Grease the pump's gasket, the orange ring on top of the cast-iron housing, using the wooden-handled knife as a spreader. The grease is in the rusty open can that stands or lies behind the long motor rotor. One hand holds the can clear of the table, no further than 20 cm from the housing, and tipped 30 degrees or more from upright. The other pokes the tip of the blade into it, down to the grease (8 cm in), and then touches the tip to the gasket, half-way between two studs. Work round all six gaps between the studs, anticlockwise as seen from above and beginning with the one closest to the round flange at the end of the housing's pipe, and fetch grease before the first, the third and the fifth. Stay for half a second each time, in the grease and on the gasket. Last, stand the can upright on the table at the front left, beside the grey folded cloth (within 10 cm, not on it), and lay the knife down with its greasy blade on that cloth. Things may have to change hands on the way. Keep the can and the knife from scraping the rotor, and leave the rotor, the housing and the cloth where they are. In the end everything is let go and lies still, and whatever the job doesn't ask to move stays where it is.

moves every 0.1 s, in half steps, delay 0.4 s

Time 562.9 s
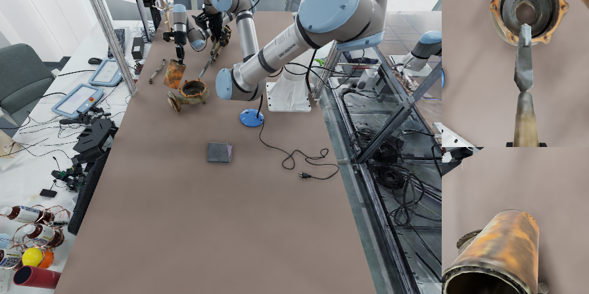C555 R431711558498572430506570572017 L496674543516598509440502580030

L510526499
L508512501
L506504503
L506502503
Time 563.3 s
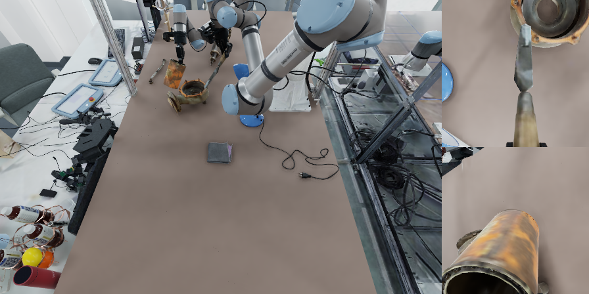C555 R431711558498572430506570572017 L500684537516598509440502580030

L506500503
L506500503
L504498504
L502498502
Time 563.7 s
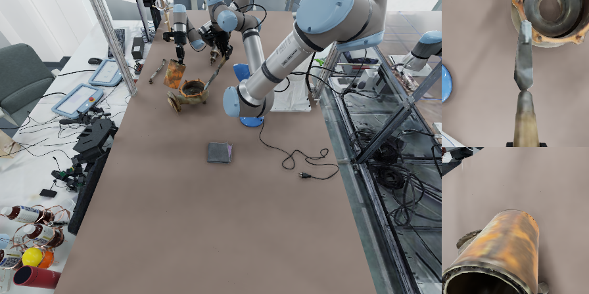C555 R431711558498572430506570572017 L500686537516598509441502580030

hold
hold
hold
L500474500
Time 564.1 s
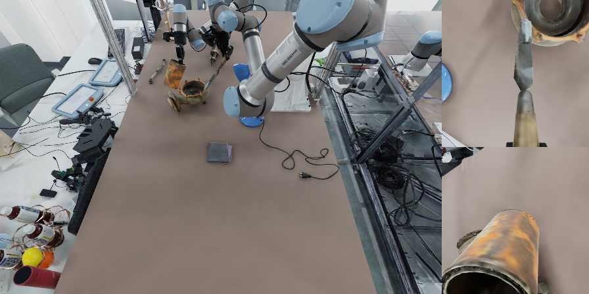C555 R431711558498572430506570572017 L501686537516598509441502580030

L500452500
L495434533
L488424563502500498490
L483454602
L478488631502500496490
L482530610
L487562581
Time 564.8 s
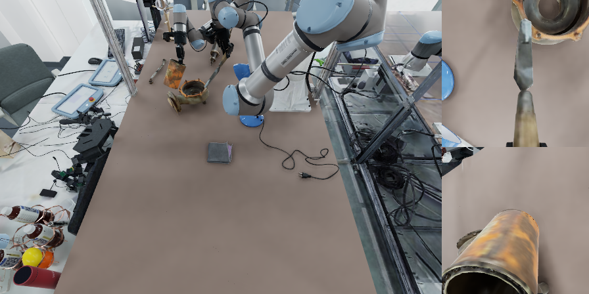C555 R431711558498572430506570572017 L501680539516598510441502581030

L494566549
L496560524
L499542512
L498528504
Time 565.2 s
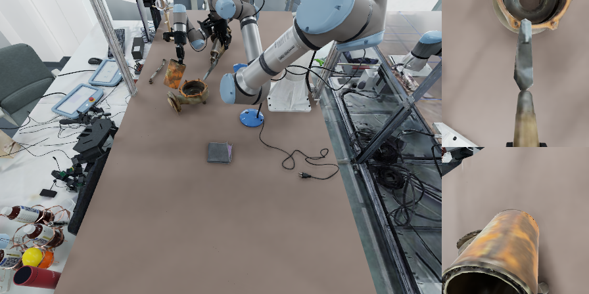C555 R431711558498572430506570572017 L499680553518598510441502581030

L498520500
L498512498
L498508498
L500504498
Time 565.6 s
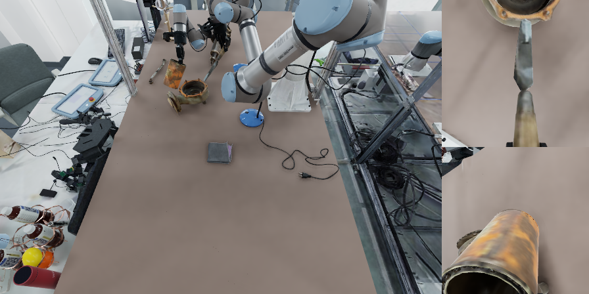C555 R431711558498572430506570572017 L499686556518598511441502581030

hold
hold
hold
hold
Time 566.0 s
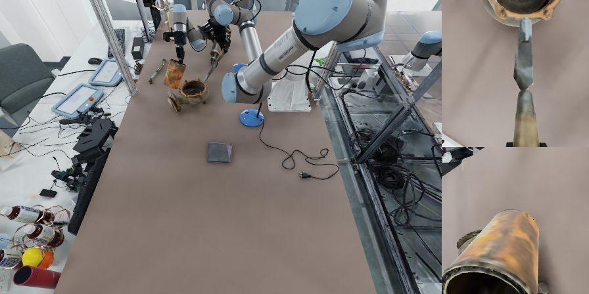C555 R431711558498572430506570572017 L499687556518598510441502581030

R498494502492506505490 L498474500
R496488504485512507490 L496452502
R497482506477516512490 L474420520
R497480508473518513490 L450392541504500500490
R501488506479514510490 L421378561
R500492504485510507490 L401370577
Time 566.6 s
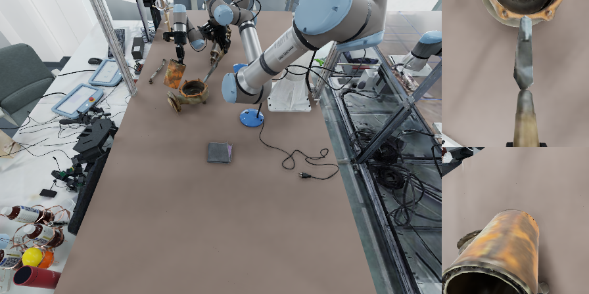C555 R431710558497571429506571571017 L499687556518598510441503581030

R502498504490506503490 L388366589504500498490
L380364593
R502504500 L375378586
R502504500 L373392578502500498490
